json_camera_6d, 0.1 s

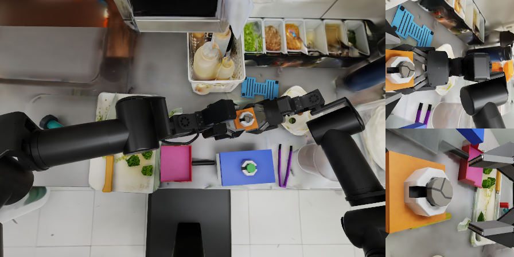R 189 -26 671, -81 26 53, -23 -97 13, 64. L 134 -29 570, 84 -13 53, 23 97 -13, 64. Camera 707, 1 -14 -99
{"right": {"position": [0.189, -0.026, 0.671], "rotation": [-0.548, 0.015, -0.836, -0.226, -0.965, 0.131], "gripper": 0.064}, "left": {"position": [0.134, -0.029, 0.570], "rotation": [0.499, -0.229, -0.836, 0.227, 0.965, -0.129], "gripper": 0.064}}

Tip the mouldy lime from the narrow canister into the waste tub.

{"right": {"position": [0.189, -0.026, 0.671], "rotation": [-0.547, 0.016, -0.837, -0.227, -0.965, 0.130], "gripper": 0.054}, "left": {"position": [0.138, -0.026, 0.571], "rotation": [0.501, -0.229, -0.834, 0.225, 0.966, -0.130], "gripper": 0.065}}
